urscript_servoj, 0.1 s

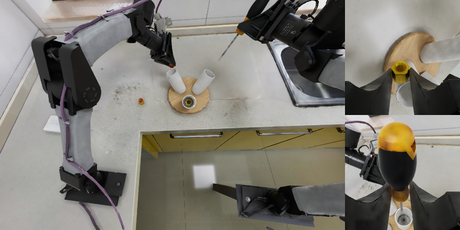R joints 4 99 70 28 -40 27, 487 -155 275, 72 69 -2, 60 -65 -47, 24. L joints -15 135 121 -47 32 -11, 490 80 108, 26 -61 -74, -30 -79 54, 24. Camera 47 9 555, 40 8 -91, 10 -99 -5
servoj([0.0690, 1.7214, 1.2138, 0.4813, -0.6927, 0.4716]) # right
rq_move(184) # right
servoj([-0.2578, 2.3516, 2.1121, -0.8242, 0.5504, -0.1944]) # left
rq_move(184) # left

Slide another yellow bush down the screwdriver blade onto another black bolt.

rq_move(255) # right
servoj([-0.3245, 2.2880, 2.1512, -0.7797, 0.6322, -0.0422]) # left
rq_move(255) # left
